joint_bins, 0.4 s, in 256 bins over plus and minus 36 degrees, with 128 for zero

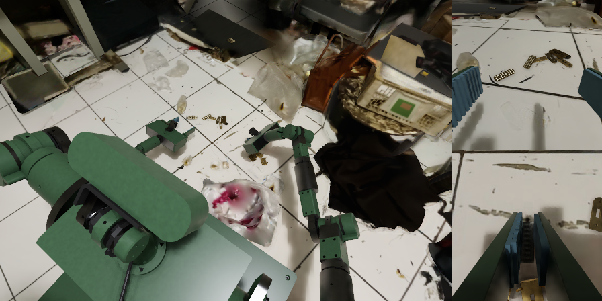R joints 155 -105 -137 -30 62 65 -50, 577 131 47, 10 56 -82, 98 -19 -1, 10. L joints -63 -89 102 -128 20 36 -15, 464 395 92, 92 -1 -39, -1 -100 -2, 86. Camera 8 -137 974, 43 30 -85, 57 -82 0

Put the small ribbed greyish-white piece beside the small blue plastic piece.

130 130 128 118 127 135 136 23 128 128 128 128 128 128 128 254
